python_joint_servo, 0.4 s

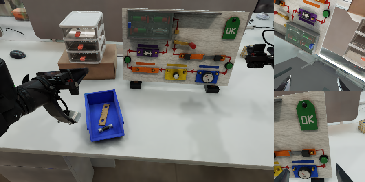R joints 0 72 47 12 -4 -1, 422 -296 250, 97 5 -25, 4 -100 -2, 57. L joints -7 50 24 19 20 161, 321 203 224, 88 -45 -15, 37 85 -38, 58. Camera -30 33 483, 74 3 -67, 5 -100 1
right.servo_j([-0.004, 1.248, 0.812, 0.204, -0.064, -0.010])
right.gripper.move(0.057)
left.servo_j([-0.125, 0.870, 0.411, 0.334, 0.341, 2.812])
left.gripper.move(0.058)

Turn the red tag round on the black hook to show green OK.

right.servo_j([-0.057, 1.134, 0.730, 0.163, -0.154, -0.027])
right.gripper.move(0.058)
